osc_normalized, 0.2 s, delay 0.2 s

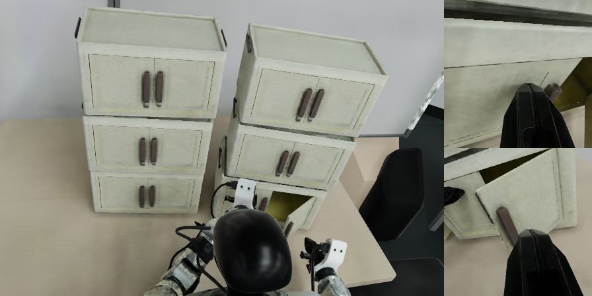R 252 -260 131, 99 3 -15, -1 -95 -30, 0. L 401 -144 142, 79 -55 -27, -50 -83 24, 0. Camera -283 169 929, 73 -20 -65, -13 -98 15

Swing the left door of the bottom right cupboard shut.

[-0.004, -0.007, -0.010, -0.008, 0.013, -0.008, 1.00, -0.006, -0.008, 0.010, -0.011, 0.000, -0.013, 1.00]
